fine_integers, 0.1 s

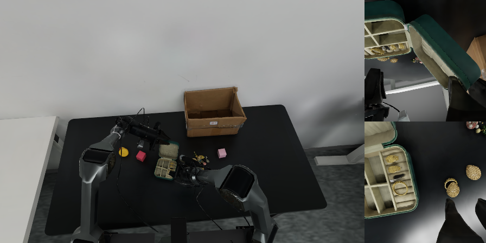R 252 -44 47, 21 -6 -98, -45 -89 -4, 32. L 430 35 110, -6 -78 -62, 96 -21 18, 18. Camera -80 -5 1050, 55 -4 -83, -5 -100 1
25189,-4424,4744,30288,-7290,3374,3172,43021,3464,10965,18955,13907,-7384,1789

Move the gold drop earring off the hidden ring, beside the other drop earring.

25302,-4116,4516,30439,-7147,3395,3232,43027,3467,10978,18957,13899,-7379,1642
